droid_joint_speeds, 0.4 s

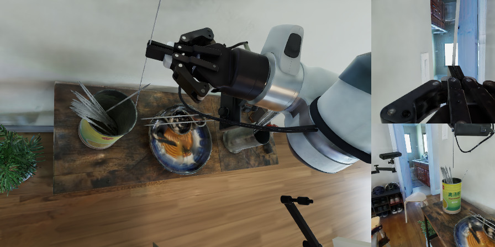R joints -19 4 2 -108 77 95 -108, 620 75 504, 28 92 -26, -95 31 7, 3. Camera 447 197 769, 20 -51 -84, -12 -86 49

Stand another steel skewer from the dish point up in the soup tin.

[0.04, 0.02, 0.03, -0.02, 0.03, 0.06, -0.04, 1.00]
